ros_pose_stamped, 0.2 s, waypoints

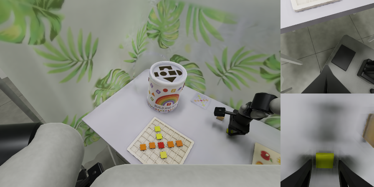R 403 -381 17, -1 -1 -100, 86 -50 0, 40. L 185 189 26, 38 -60 -71, -84 -54 0, 0. Base. Camera 66 58 619, 69 0 -72, 0 -100 0
right_pose: {position: {x: 0.4035, y: -0.3811, z: 0.0166}, orientation: {x: 0.867, y: 0.499, z: -0.004, w: 0.001}}
right_gripper: {position: 0.0398}
left_pose: {position: {x: 0.1851, y: 0.1886, z: 0.0255}, orientation: {x: 0.810, y: -0.446, z: 0.334, w: 0.184}}
left_gripper: {position: 0.0000}
base: {forward: 0.0000, left: 0.0000, turn_left: 0.000}

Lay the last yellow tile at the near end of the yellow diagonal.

right_pose: {position: {x: 0.4033, y: -0.3810, z: 0.0146}, orientation: {x: 0.867, y: 0.498, z: -0.005, w: 0.001}}
right_gripper: {position: 0.0406}
left_pose: {position: {x: 0.1849, y: 0.1885, z: 0.0254}, orientation: {x: 0.811, y: -0.445, z: 0.333, w: 0.184}}
